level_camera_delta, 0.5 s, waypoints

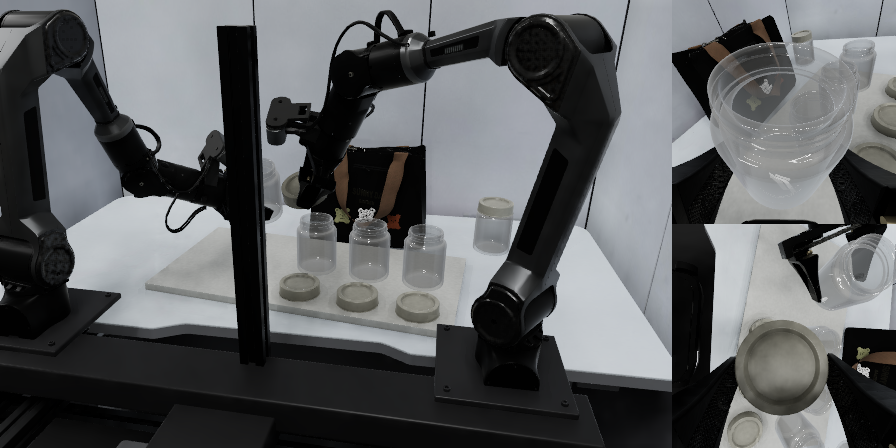R -42 261 806, -36 86 36, 7 -36 93, 72. L -137 336 941, 83 36 42, 35 25 -90, 74. Camera 487, 0 38 93, 100 -1 0

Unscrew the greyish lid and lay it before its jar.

R484553513491545516487 L502570529471476494488
